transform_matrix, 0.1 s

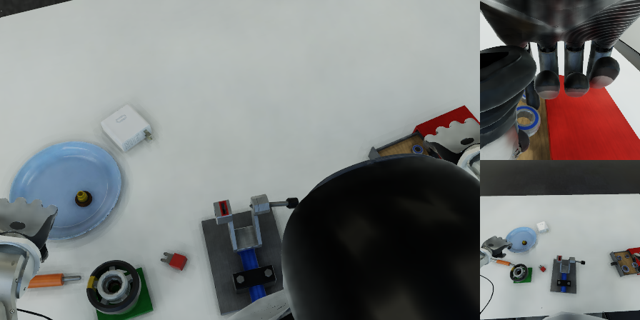R 243 -308 47, -1 -8 -100, -99 14 0, 24, tips -5 -72 135, -6 -110 133, 5 -76 88, 19 -80 85, 30 -85 75. L 287 293 55, 4 13 -99, 97 -26 0, 24, tips -2 78 134, -4 115 134, 7 79 84, 22 81 85, 36 82 77. Camera -32 94 714, 48 -14 -86, -27 -96 0
right matrix: -0.144 -0.990 -0.014 0.243 -0.986 0.144 -0.080 -0.308 0.081 0.003 -0.997 0.047; gripper: 0.024; thumb: -0.005 -0.072 0.135; index: -0.006 -0.110 0.133; middle: 0.005 -0.076 0.088; ring: 0.019 -0.080 0.085; little: 0.030 -0.085 0.075
left matrix: 0.257 0.965 0.040 0.287 0.956 -0.261 0.133 0.293 0.139 0.004 -0.990 0.055; gripper: 0.024; thumb: -0.002 0.078 0.134; index: -0.004 0.115 0.134; middle: 0.007 0.079 0.084; ring: 0.022 0.081 0.085; little: 0.036 0.082 0.077

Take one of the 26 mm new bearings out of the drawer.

right matrix: -0.110 -0.994 -0.012 0.247 -0.991 0.110 -0.080 -0.295 0.081 0.003 -0.997 0.056; gripper: 0.000
left matrix: 0.325 0.946 0.017 0.310 0.942 -0.325 0.081 0.273 0.082 -0.011 -0.997 0.051; gripper: 0.028
